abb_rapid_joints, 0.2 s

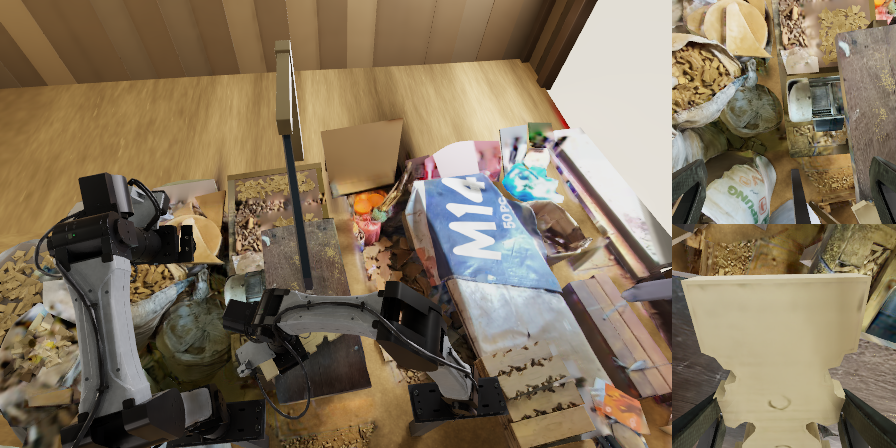R joints 72 118 93 -63 0 -45, 126 110 57, 1 3 -100, 89 45 3, 65. L joints 12 76 97 -83 5 10, 274 312 303, 48 1 -88, 0 -100 -1, 98. Camera -127 2 916, 57 -4 -82, -9 -100 -2
T_ROB_R: MoveAbsJ [71.9,117.9,93.0,-62.9,0.2,-44.8], vmax, fine, tool0;
T_ROB_R: g_MoveTo 65.4;
T_ROB_L: MoveAbsJ [12.1,75.9,97.4,-83.1,5.1,10.5], vmax, fine, tool0;
T_ROB_L: g_MoveTo 98.2;

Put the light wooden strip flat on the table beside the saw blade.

T_ROB_R: MoveAbsJ [71.2,128.4,105.5,-67.8,0.0,-30.7], vmax, fine, tool0;
T_ROB_R: g_MoveTo 47.6;
